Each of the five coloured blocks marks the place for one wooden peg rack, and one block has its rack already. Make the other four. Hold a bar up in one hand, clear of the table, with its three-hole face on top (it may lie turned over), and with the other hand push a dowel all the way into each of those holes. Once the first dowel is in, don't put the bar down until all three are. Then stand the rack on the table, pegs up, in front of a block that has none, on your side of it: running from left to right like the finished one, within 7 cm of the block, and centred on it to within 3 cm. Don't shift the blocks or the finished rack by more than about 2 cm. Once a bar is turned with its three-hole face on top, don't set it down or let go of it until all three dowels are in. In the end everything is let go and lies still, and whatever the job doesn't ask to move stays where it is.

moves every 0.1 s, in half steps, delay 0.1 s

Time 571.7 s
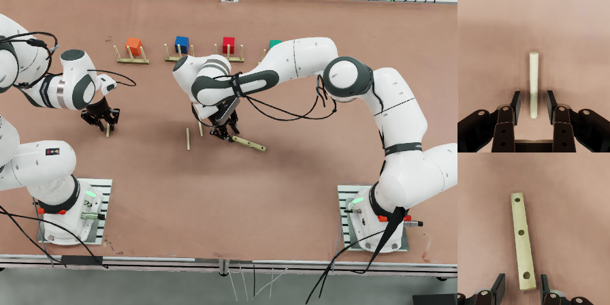C566 R509789394551580468449498414041e582693391 L388790400501598481600500507036e374626351

R502504488 L506500498
R502504490 L504500498
R502502492
R502500492
R502500494
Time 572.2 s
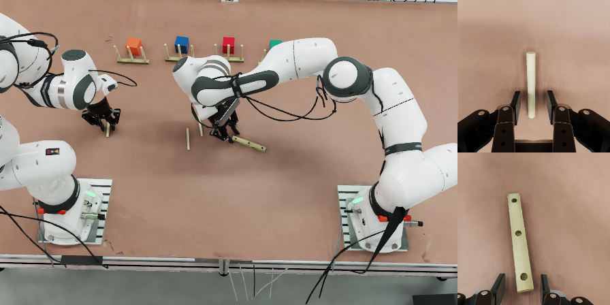C566 R509789393551579467447499415041e582694391 L389790400501598481600500507036e374626351

R502500494
R502502494
R502502494
R502502494
R502502494
R502500496
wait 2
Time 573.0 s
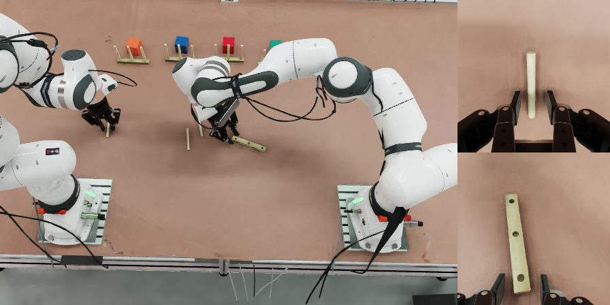C566 R509790392552579467447499415041e582694391 L389790400501598481600500507036e374626351

hold
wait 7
R502498502502500500460 L500500500500502500464
R502498502502500500460 L500500500500502500464
R502498502502500500461 L500500500500502500464
R502498502502500500476 L500500500500502500479
